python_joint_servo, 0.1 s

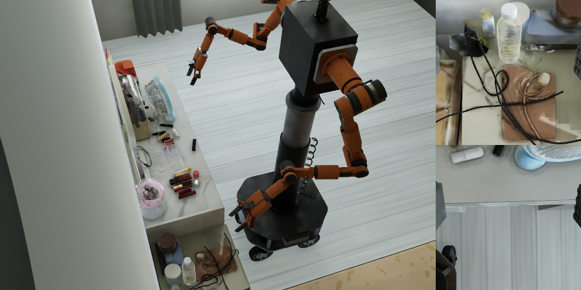R joints 103 -64 -76 -101 28 95 -7, 423 -493 311, 41 0 -91, -1 -100 0, 71. L joints -67 -89 105 -116 20 48 -19, 464 401 251, 73 3 -68, 1 -100 -3, 72. Torso joints 240. Base. Camera 798 1275 1839, -19 -63 -76, -96 29 0
right.servo_j([1.793, -1.109, -1.321, -1.759, 0.490, 1.655, -0.129])
right.gripper.move(0.071)
left.servo_j([-1.166, -1.553, 1.825, -2.019, 0.355, 0.840, -0.332])
left.gripper.move(0.072)
torso.move(0.240)
base.move(0.000, 0.000, 0.000)

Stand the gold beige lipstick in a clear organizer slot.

base.move(0.009, 0.006, 0.000)
